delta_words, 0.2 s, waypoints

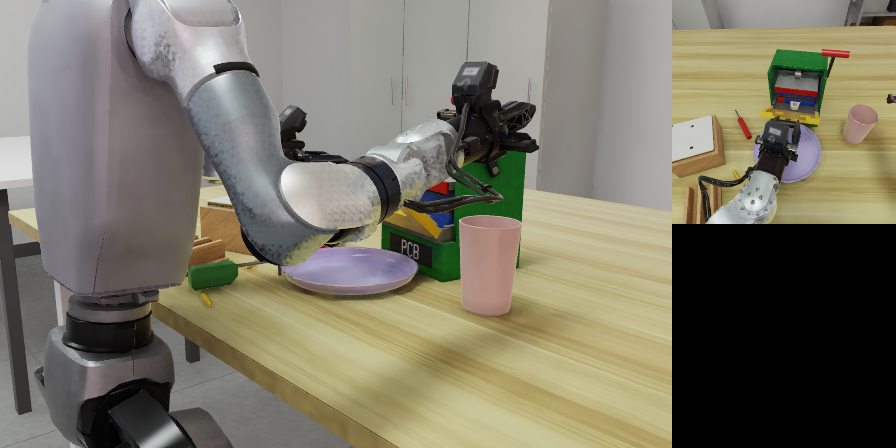R 214 41 751, 78 -25 58, -59 1 80, 0. L 6 123 905, 91 8 40, -40 0 92, 41. Camera 291, 0 22 97, 100 0 0

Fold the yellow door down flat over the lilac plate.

R right 0 tipaway 0 L left 15 down 33 near 10 tipnear 1 tipleft 3 close 41
